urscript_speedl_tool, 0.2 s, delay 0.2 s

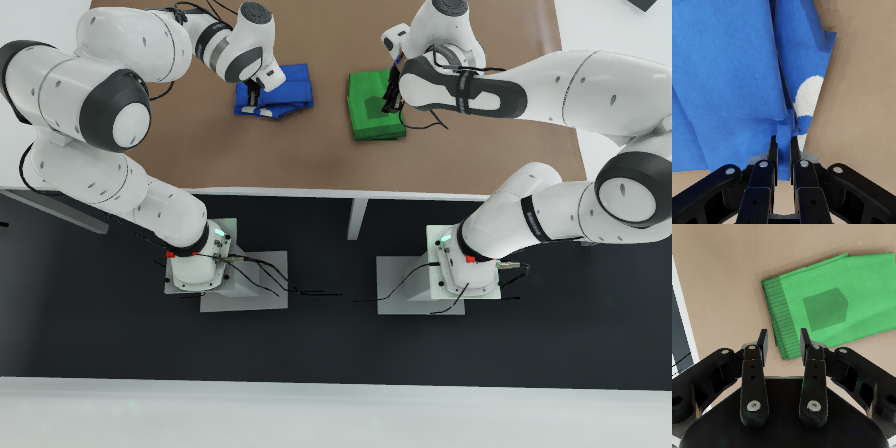R 147 891 588, -21 98 3, 14 0 99, 36. L -240 1010 672, -21 98 0, -4 -1 -100, 12. Camera 1055, 1 96 27, 100 -1 0

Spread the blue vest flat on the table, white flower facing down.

speedl(in_tool([0.000, 0.000, 0.000, 0.00, 0.00, 0.00]), a=5) # right
rq_move(149) # right
speedl(in_tool([-0.017, -0.029, -0.073, 0.00, 0.00, 0.00]), a=5) # left
rq_move(254) # left
